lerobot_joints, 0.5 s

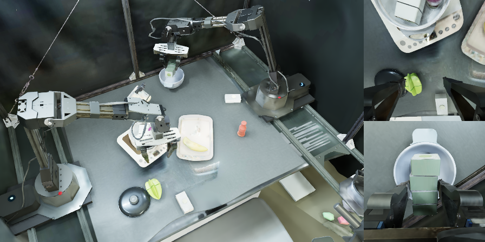R joints -46 24 -8 0 73 84, 330 -140 97, 1 0 -100, 64 77 0, 38. L joints -12 8 13 -2 73 -93, -87 120 112, -2 8 -100, -16 -98 -8, 62. Camera -617 302 1005, 55 -29 -78, -46 -89 0
{"right_j1.pos": -46.3, "right_j2.pos": 23.6, "right_j3.pos": -7.5, "right_j4.pos": 0.4, "right_j5.pos": 72.7, "right_j6.pos": 84.4, "right_grip.pos": 61, "left_j1.pos": -11.8, "left_j2.pos": 8.2, "left_j3.pos": 13.2, "left_j4.pos": -2.0, "left_j5.pos": 72.7, "left_j6.pos": -93.2, "left_grip.pos": 99}

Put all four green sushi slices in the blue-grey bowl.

{"right_j1.pos": -46.3, "right_j2.pos": 23.6, "right_j3.pos": -7.5, "right_j4.pos": 0.4, "right_j5.pos": 72.7, "right_j6.pos": 84.4, "right_grip.pos": 0, "left_j1.pos": -21.7, "left_j2.pos": 9.7, "left_j3.pos": 19.2, "left_j4.pos": -3.3, "left_j5.pos": 69.9, "left_j6.pos": -109.7, "left_grip.pos": 100}
